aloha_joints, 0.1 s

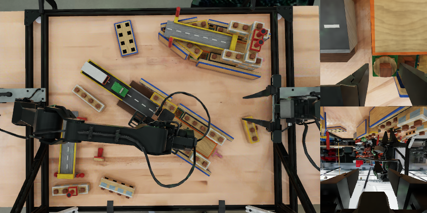R joints 2 11 24 -32 2 1, 2 -247 208, 2 94 -34, -100 2 -1, 54. L joints -8 134 115 -72 0 -65, -72 14 59, 0 1 -100, -55 -83 -1, 35. Camera -3 -2 851, 2 0 -100, -1 -100 0
[-0.134, 2.334, 2.014, -1.256, -0.007, -1.131, 0.44, 0.041, 0.200, 0.422, -0.557, 0.033, 0.015, 0.67]

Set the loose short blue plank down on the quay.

[-0.126, 2.321, 2.098, -1.348, -0.006, -1.129, 0.50, 0.041, 0.200, 0.422, -0.557, 0.033, 0.015, 0.67]
